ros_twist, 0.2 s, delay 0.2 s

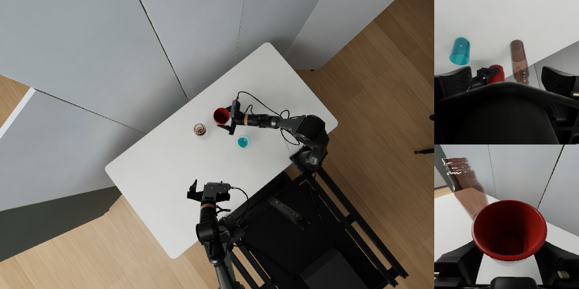R 451 -87 112, 70 58 -42, 63 -78 -3, 78. L 246 161 303, 45 -35 -82, 70 71 8, 99. Camera 294 74 1164, 6 -5 -100, -65 -76 0

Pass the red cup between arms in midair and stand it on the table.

right_twist: {linear: {x: 0.020, y: -0.019, z: -0.045}, angular: {x: -0.02, y: 0.05, z: -0.10}}
right_gripper: {position: 0.036}
left_twist: {linear: {x: 0.000, y: 0.000, z: 0.000}, angular: {x: 0.00, y: 0.00, z: 0.00}}
left_gripper: {position: 0.100}
